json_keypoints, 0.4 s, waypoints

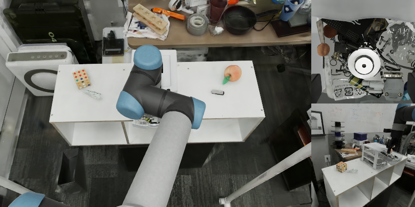R 554 -64 180, 0 0 -100, 0 -100 0, 85. Camera 108 -77 1053, 46 -1 -89, -2 -100 0
{"arm": {"points": [553.8, -63.5, 299.8, 553.6, -11.5, 179.6, 554.0, -116.1, 179.9]}}

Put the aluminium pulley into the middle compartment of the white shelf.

{"arm": {"points": [553.4, -62.9, 260.9, 553.3, -34.9, 140.8, 553.5, -91.5, 140.9]}}
